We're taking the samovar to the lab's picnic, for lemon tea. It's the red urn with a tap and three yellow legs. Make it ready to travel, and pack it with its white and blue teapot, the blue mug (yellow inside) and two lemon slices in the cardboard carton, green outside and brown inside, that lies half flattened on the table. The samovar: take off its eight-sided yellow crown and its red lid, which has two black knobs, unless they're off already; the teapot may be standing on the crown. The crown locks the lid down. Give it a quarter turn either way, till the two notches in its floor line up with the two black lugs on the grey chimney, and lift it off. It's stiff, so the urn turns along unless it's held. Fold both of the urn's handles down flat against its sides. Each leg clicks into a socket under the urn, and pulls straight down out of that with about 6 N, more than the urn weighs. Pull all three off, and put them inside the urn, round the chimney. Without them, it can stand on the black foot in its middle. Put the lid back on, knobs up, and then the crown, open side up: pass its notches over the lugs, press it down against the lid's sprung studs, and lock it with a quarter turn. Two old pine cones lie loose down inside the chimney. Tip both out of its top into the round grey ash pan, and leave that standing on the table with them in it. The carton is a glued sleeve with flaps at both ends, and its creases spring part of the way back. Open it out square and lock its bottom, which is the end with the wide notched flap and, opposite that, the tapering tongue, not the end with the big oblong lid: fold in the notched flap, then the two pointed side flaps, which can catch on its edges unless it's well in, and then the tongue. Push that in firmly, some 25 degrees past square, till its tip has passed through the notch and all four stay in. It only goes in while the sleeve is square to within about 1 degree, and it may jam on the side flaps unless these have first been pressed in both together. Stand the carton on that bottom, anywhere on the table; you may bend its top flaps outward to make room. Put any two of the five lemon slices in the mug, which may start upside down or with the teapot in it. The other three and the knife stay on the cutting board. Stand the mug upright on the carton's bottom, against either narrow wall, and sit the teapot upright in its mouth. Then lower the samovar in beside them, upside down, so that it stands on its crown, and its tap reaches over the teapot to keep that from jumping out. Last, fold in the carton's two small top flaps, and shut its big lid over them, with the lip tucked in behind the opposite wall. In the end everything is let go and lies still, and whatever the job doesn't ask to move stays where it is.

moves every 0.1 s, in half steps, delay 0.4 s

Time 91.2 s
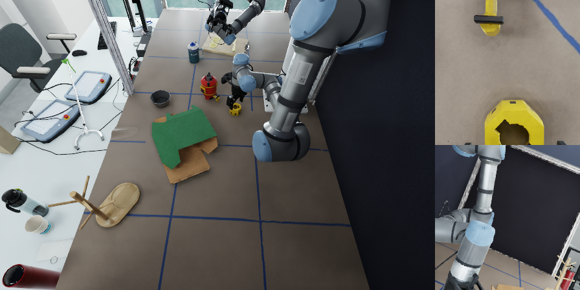C555 R505658550496503400408461502087 L531740490500600500571500571088

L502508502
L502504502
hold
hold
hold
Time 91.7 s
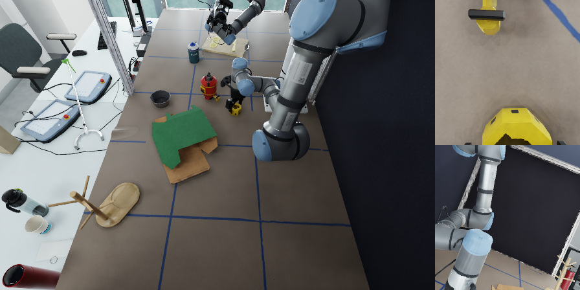C555 R505658550496503400408461502087 L530746491500600500571500571088

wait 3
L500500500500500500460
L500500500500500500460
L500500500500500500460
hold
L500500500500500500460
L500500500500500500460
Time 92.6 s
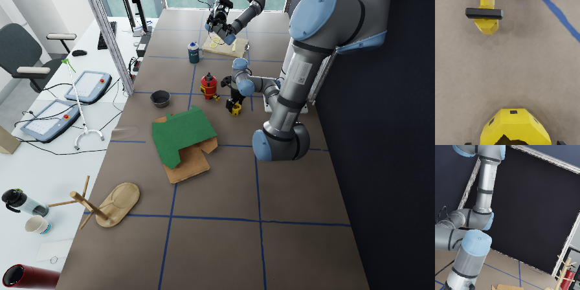C555 R505658550496503400408461502087 L531746491500600500571500571088

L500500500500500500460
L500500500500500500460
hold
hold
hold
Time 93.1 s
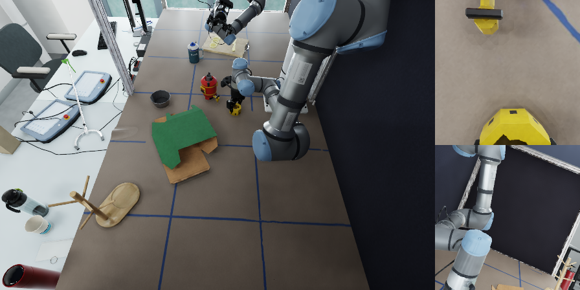C555 R505658550496503400408461502087 L531746491500600500571500571070

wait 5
L500470500
L500440500
L500380500
L498330500
L498292500
L498268500504502500490
L489258512518506499490
L481256523534510499490
L464270548564518499490
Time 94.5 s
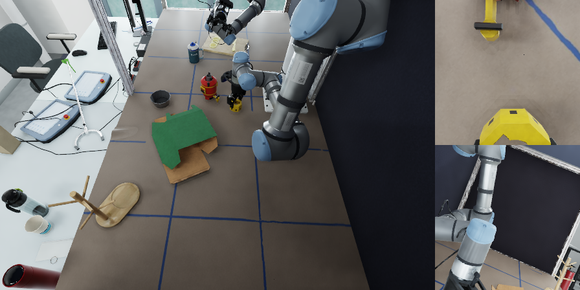C555 R505658550496503400408461502087 L531735491500600500571501571070

L449284568592524502490
L447328574596526504490
L449366570594526506490
L454396560586524508490
L456422554578520509490
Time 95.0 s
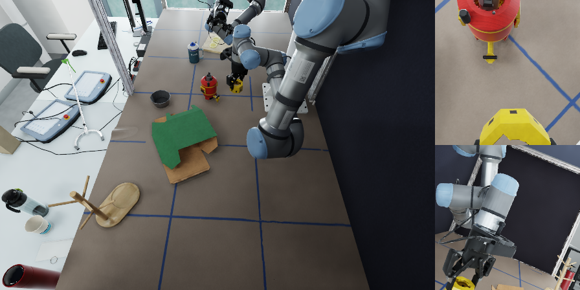C555 R505658550496503400408461502087 L528700495501599513573491568070

L458434550575518511490
L460442548573516511490
L460446548573514511490
L460448548573514511490
L460448548573512513490
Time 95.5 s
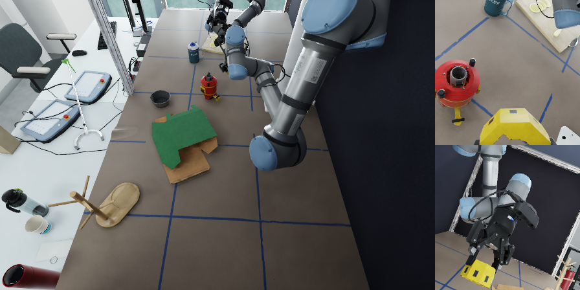C555 R505658550496503400408461502087 L520680506502582557581465547070

L460446548573512513490
L458446548573510515490
L458446548573508515490
L454442552579506517490
L452438556583506519490
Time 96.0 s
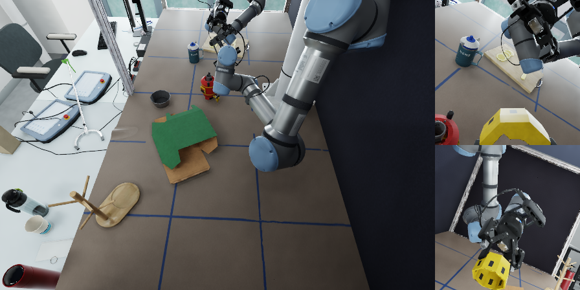C555 R505658550496503400408461502087 L514672514503555583586456526070

L460446548573504517490
L468454539563502513490
L479468525542502508490
L487480515526500505490
L492490508514500503490
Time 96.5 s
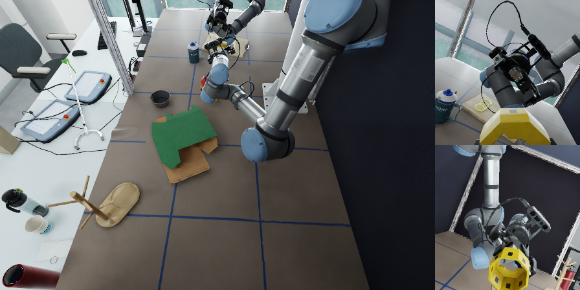C555 R505658550496503400408461502087 L507664522503519598591458505070

L496494504506500502490
hold
hold
hold
hold
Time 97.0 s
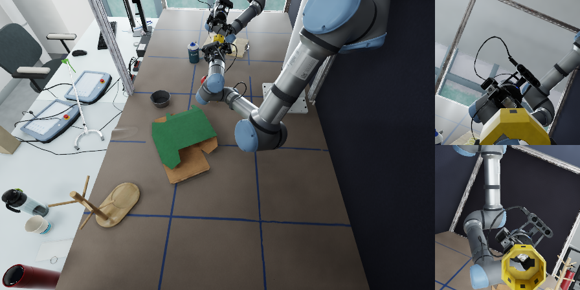C555 R505658550496503400408461502087 L504659526504497600593462495070

hold
R499502482
R498502462
R495504428
R496506400
R495506390
R495506390
R496506404
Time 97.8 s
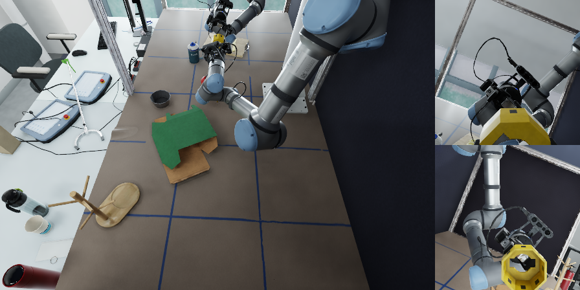C555 R504658548496503400408461502087 L504659527504497600593463495070

R499504420
R499504434
R500504444
R500504460
R501502474
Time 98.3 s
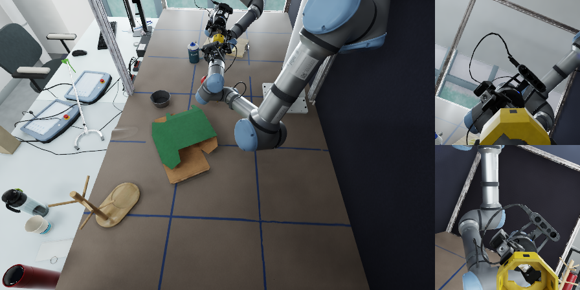C555 R504658534496503400408461502087 L504659527504497600593463495070

R501502484
R502502492
R502502494502500500460
R502502496502500500460
R502502498502500500460
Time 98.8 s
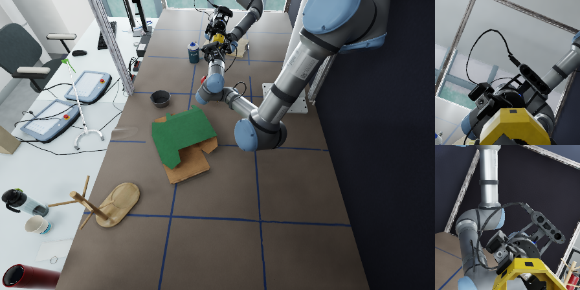C555 R503659526496503400408461502087 L504659526504497600593463495070

hold
R502498500500500500460
R502500500500500500460
R502500500500500500460
R502500500500500500460
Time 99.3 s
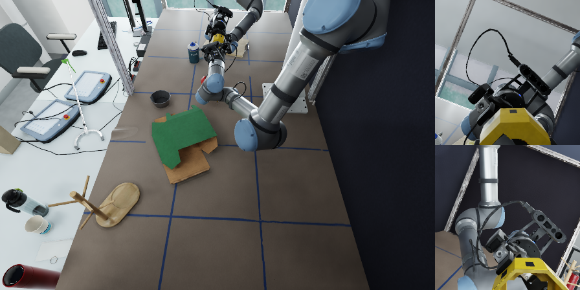C555 R503659525496504400408461502076 L504659526504497600593463495070

hold
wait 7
L500502500500500500518
L500502500500500500518
L500502500500500500518
L500502500500500500518
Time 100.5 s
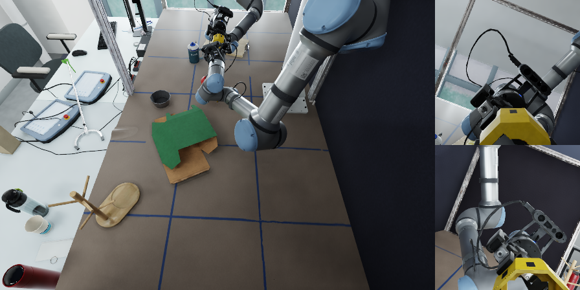C555 R503659525496504400408461502071 L504659526504497600593463495070

L500502500500500500517
hold
hold
hold
hold
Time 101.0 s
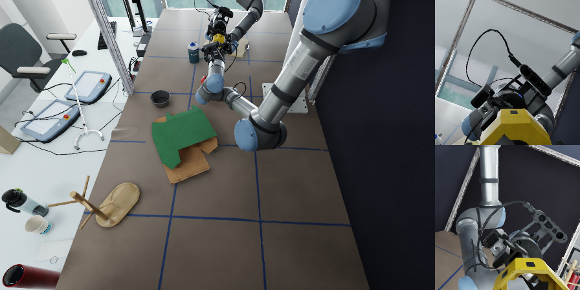C555 R504659525496504400408461502071 L504658526504496600593463495087

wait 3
L499500478
L498502454
L496504412
L495502378
R494514500512504490490 L498530360492492500467
R492528500521506481490 L502556354484484503467
R486552501543516464490 L509612388468470505467
R480574499560524449490 L517658421454456510490
R476590499574534439490 L524694453442446510480
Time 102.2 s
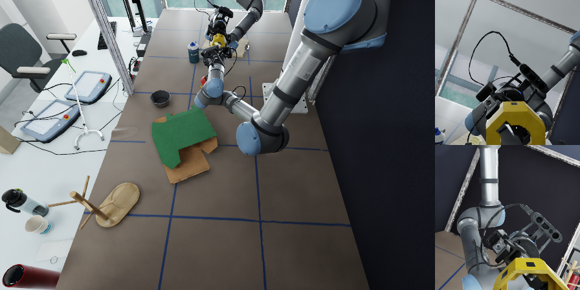C555 R504659525496504400408461502071 L504660518504497600593463495087

R476600501581542433490 L529718473434442513500
R474606503583550433490 L531732483430440513500
R476608505585556432490 L533738485426440513500
R478610507583564437490 L535740487424440513500
R478610507584570441490 L535740487424440513500
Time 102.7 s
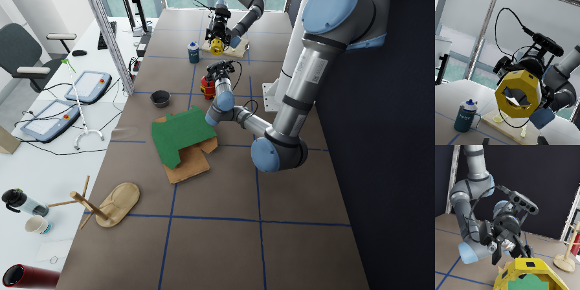C555 R501667525490528405402479504071 L505677503487513598593466517054

R480608507582576449490 L522714497434450511500
R480606507582580455490 L508688508444458508500
R484596507575576463490 L495638518462472506500
R486586507567570471490 L485600525476484505500
R490564504553556480490 L485560521488490502500
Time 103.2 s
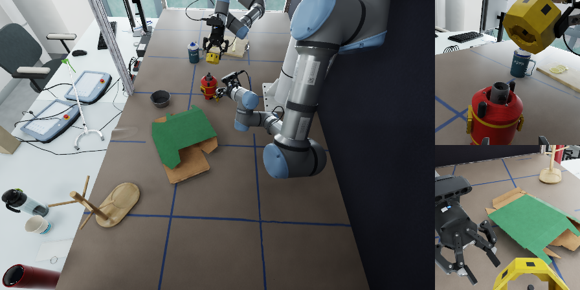C555 R496684525482570431405506531071 L509713502456545578582485555055

R494550504539542486490 L489534514494496502500
R498530502526528493490 L492518508
R500518500516516495490 L496508504
R502510498508508498490 L498504502
R502504496
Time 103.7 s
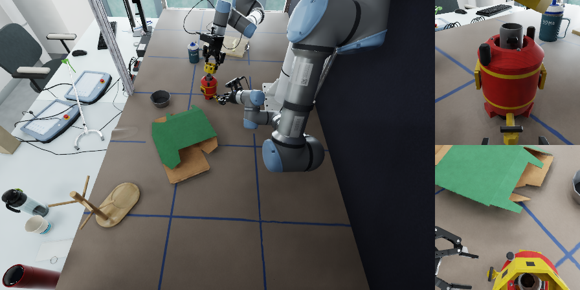C555 R492698526479593470425504566071 L509733504444557561574499568055

R504502496
R504500496
R504500496
hold
hold
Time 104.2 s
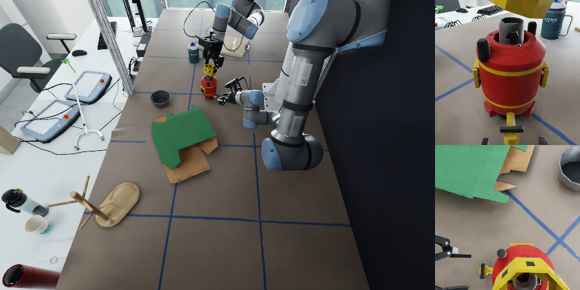C555 R492701526479596480432500573071 L508735505444557560573500568055

hold
hold
hold
R498506504496500500490 L494504504
R496514504492500500490 L490510510
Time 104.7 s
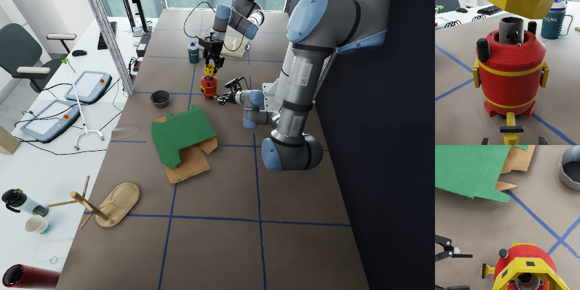C555 R492701526479596480432500573071 L508735505444557560573500568055

R496520506494500500490 L485514517
R496526506 L479518521
R494522504 L477520523
R494518502 L477520525
R492512498 L477520523
R492508494502502498490 L477520523
R490504492506502494490 L481516519500500498479
R490500490510500490490 L485512513500500498479
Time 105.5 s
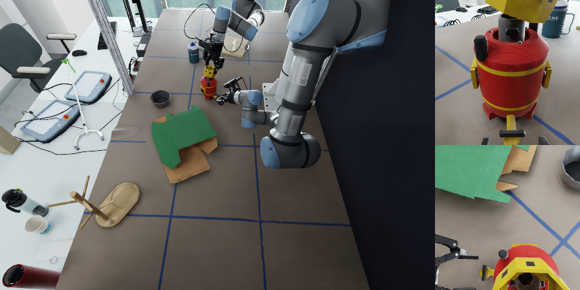C555 R492704526479595478432502573071 L506737507444557560573501568055

R488502493519500479490 L490508508500500498479
R488502494527500471490 L492504506
R492504496531500467490 L494504504500500500491
R494506498533500465490 L494504504
R496506500525500473490 L496504502
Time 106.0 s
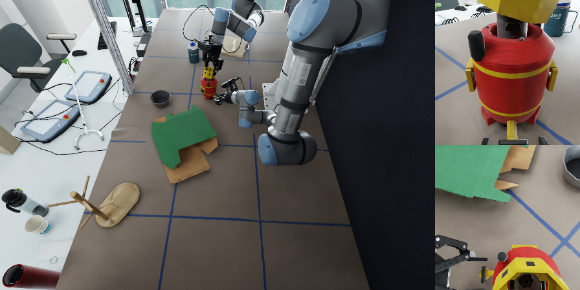C555 R491705525481596480432502573071 L503740510444557560573500568049

R498506502517500481490
R498504502510500490490
R498502502506502494490
hold
hold
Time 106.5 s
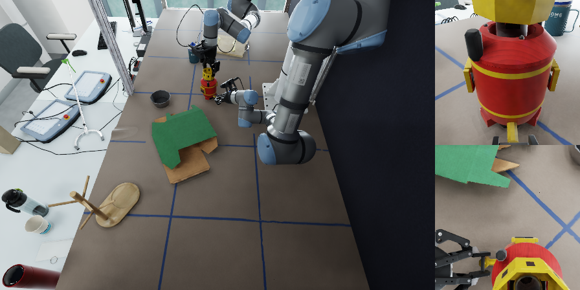C555 R490706524496600494432502573071 L502740511444558560573500568034

hold
hold
hold
hold
hold
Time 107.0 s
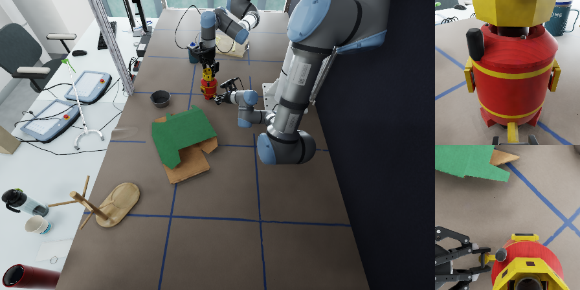C555 R490707524500600497432502574071 L502740511444558560573500568034

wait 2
R500504500
R500508500
R500510500
R500514500
R502516502
R502518502
R504518502
R504518502
R504518500
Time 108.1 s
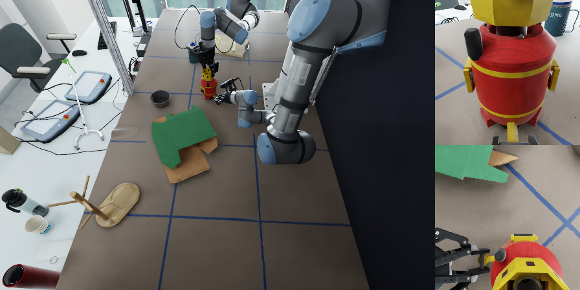C555 R489707524500600497433502574071 L502740511444558560573500568034

R504518500
R504518500
R504518500
R502518502
R504516502
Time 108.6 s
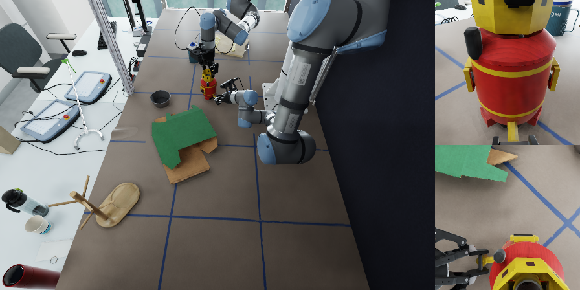C555 R489709524500600497433502574071 L502741511444558560573500568034

R504514504
R504514504
R506514506
R506512506
R506512506502516498490
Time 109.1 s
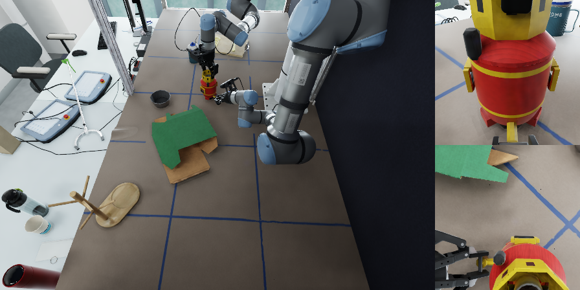C555 R489710524499600497433502574071 L502740511444558560573500568034

R506512506502534498490
R506510506502566496490
R506510506502594496490
R506510506502616496490
R506510506502630496490
R504508506502638496490
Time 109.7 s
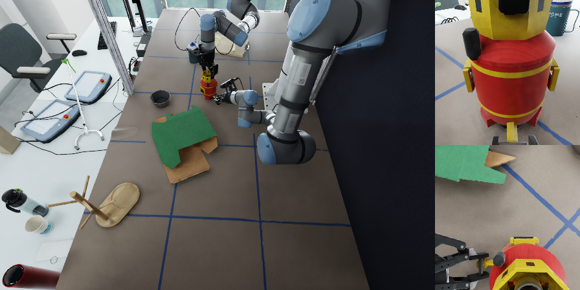C555 R489710524499600497437502578071 L502740511444558560573500568035

R504508504500640496490
R504506504500642496490
R504506504500642496490
R504506504500630496490
R506506504500618496490
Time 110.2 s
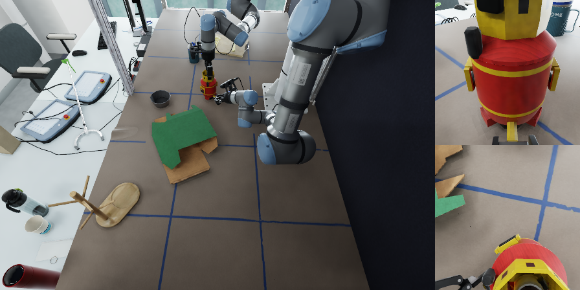C555 R489710524499600497491503600071 L502740511444558560573500568035

R506506504500592496490
R506506502500570496490
R504506502500544496490
R504506502502526498490
R504506504502514498490
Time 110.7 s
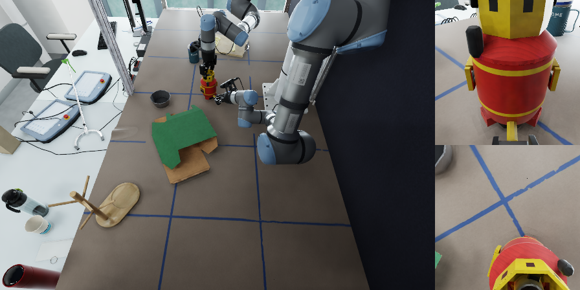C555 R489710524499600497557503582071 L502740511444558560573500568035

R502506504502506498490
R500500500500500500490
hold
R500498500
R500496500
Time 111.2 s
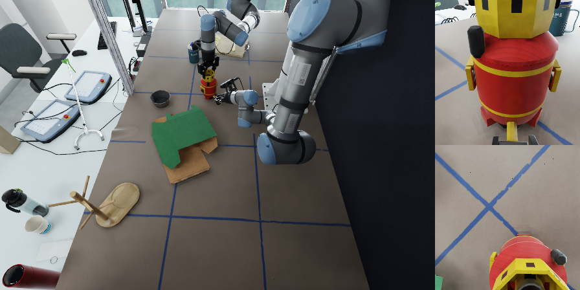C555 R489710524499600497575503566071 L502740511444558560573500568035

hold
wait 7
L513486485500500500510
L527472471500500500510
L542448442500498496510
L555428418502498494510
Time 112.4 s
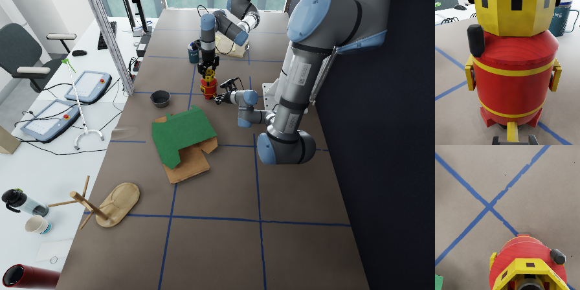C555 R489710524499600497575503566071 L502740511444558560573500568035

L537410378503488478500
L516396343505480464500
L492392316504470450500
L474390297504462442500
L465404281503456436493
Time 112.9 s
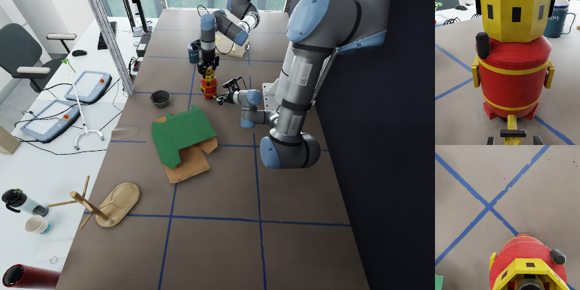C555 R489710524499600497575503566071 L506735505445558560573499568045

L463416273503452434493
L460440265501446432493
L458460260499444432490
L458482256497440434500
L458496254495438434500
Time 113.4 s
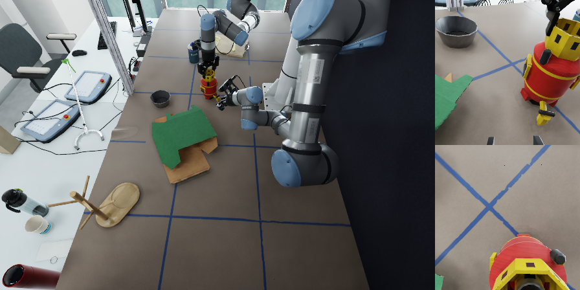C555 R489710524499600497575503566071 L505720478452570553559481578045

L458506254491436436500
L458514252489434438500
L456518250488432440500
L456518250486430443500
L456522252482428447500
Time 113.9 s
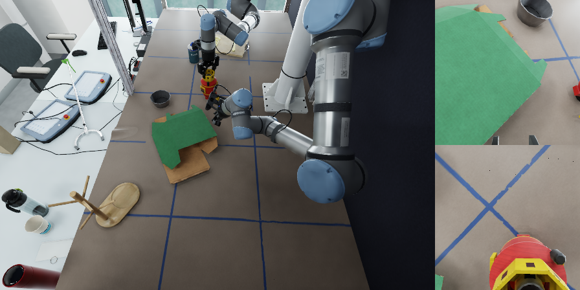C555 R489710524499600497575503566071 L499715443466585541525466591035

L458528254480428449500
L466552303484442461500
L476574355489456470500
L484576411493472482500
L492572448496484490500
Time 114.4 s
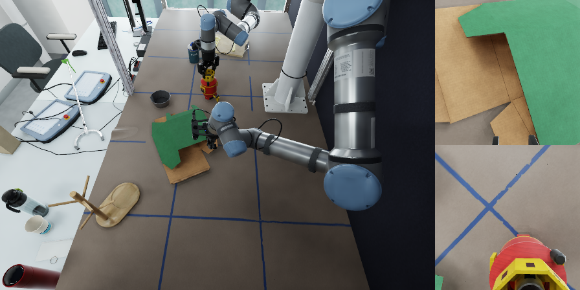C555 R489710524499600497575503566071 L492718405482595525483472594035

L495550474498492496500
L497532486
L498518494
L500510496
L500506498
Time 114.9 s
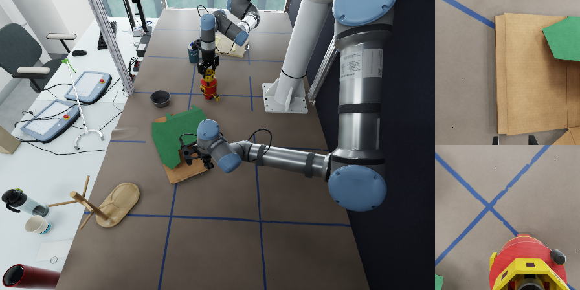C555 R489710524499600497575503566071 L488727385492598516459482589035

hold
hold
hold
hold
hold
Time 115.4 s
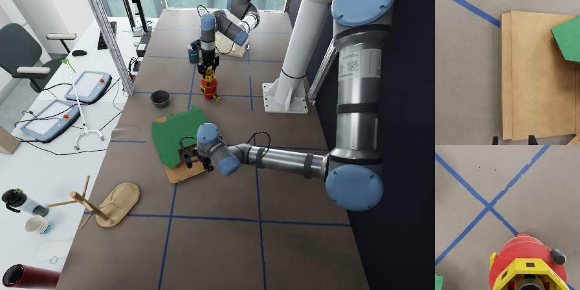C555 R489710524499600497575503566071 L488730384492598516458482589035

hold
L498518502
L498538504
L498564508
L498584512500498498500
L496582512
L496576512
L496564510
L496556510
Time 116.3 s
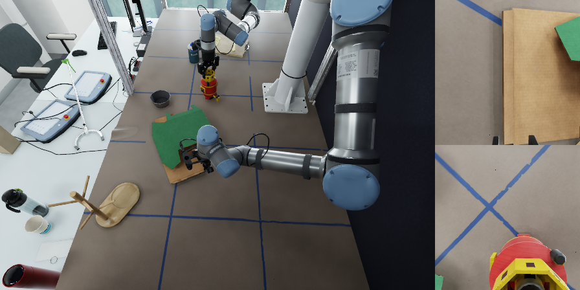C555 R489710524499600497575503566071 L488734384492598516458482589035

L498538506
L498526504
L500514502
L500506502
hold
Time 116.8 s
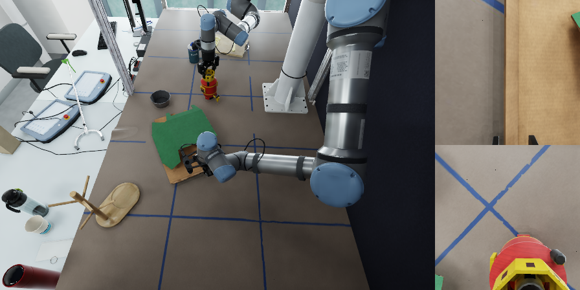C555 R489710524499600497575503566071 L487745385493598516457483589035

hold
hold
L500500500500500500485
L500500500500500500485
L500500500500500500485
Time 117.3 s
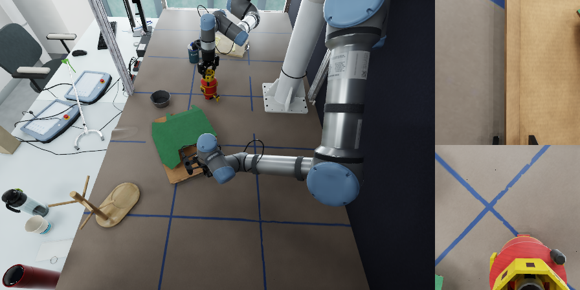C555 R489710524499600497575503566071 L487748386493598516457483589035

hold
hold
hold
hold
hold
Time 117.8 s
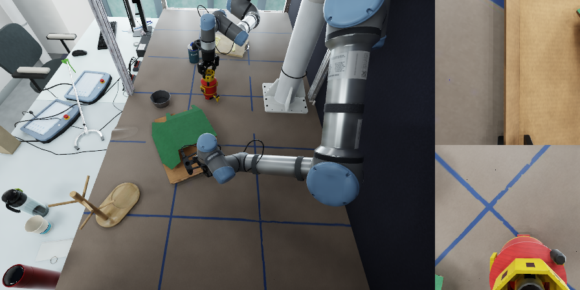C555 R489710524499600497575503566071 L487748386493598516457483589022

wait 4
L498496502500500500480
L496492506500502500480
L496490508500502502480
L494486510
L496488508500500502489
L498492506500500500490
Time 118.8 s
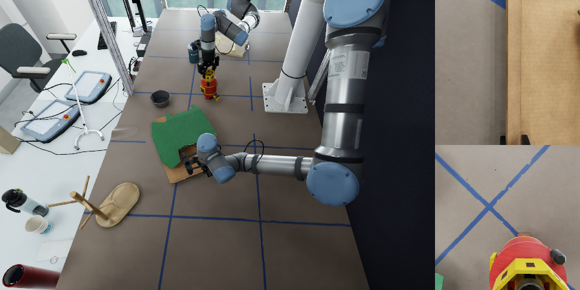C555 R489710524499600497575503566071 L487748386493598516457483589020

L498494502500500500492
L500496500498500500494
L500496500500500500495
L500498500500500500495
hold
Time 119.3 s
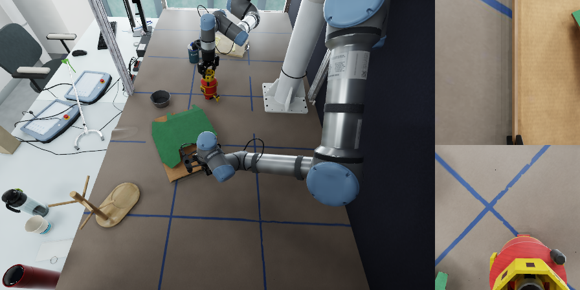C555 R489710524499600497575503566071 L487746387492598516458482589006

hold
hold
hold
hold
hold
